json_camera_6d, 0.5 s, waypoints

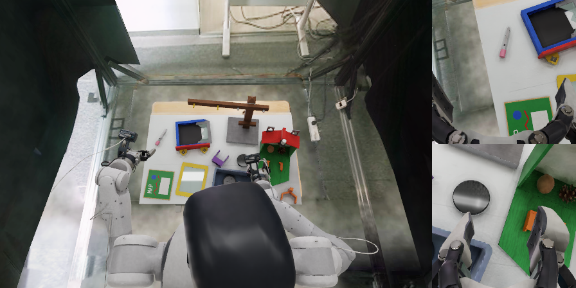R 193 94 1190, 1 -52 85, 97 -21 -14, 65. L -332 8 1116, 19 -50 85, 97 21 -9, 126. Camera 1239, -1 -39 -92
{"right": {"position": [0.193, 0.094, 1.190], "rotation": [-0.253, -0.828, -0.500, 0.967, -0.211, -0.141], "gripper": 0.065}, "left": {"position": [-0.332, 0.008, 1.116], "rotation": [0.137, -0.842, -0.522, 0.973, 0.214, -0.088], "gripper": 0.126}}

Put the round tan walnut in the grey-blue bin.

{"right": {"position": [0.252, 0.074, 1.219], "rotation": [-0.207, -0.774, -0.598, 0.964, -0.058, -0.259], "gripper": 0.058}, "left": {"position": [-0.332, 0.008, 1.116], "rotation": [0.137, -0.842, -0.522, 0.973, 0.214, -0.088], "gripper": 0.126}}
